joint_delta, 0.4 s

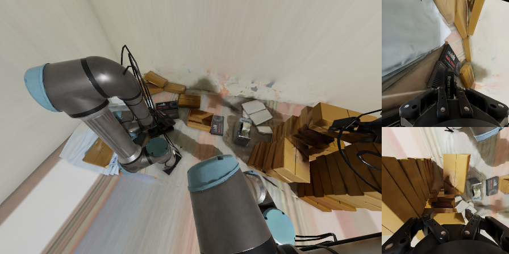R joints 45 -125 110 -95 -70 -42, 381 -367 414, 48 1 -88, -2 100 0, 87. L joints 151 -78 152 -193 -138 152, 236 598 99, 81 -8 -58, 56 -19 80, 24. Camera -124 2 760, 50 33 -80, 55 -84 0

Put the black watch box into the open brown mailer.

L326140468845724296476
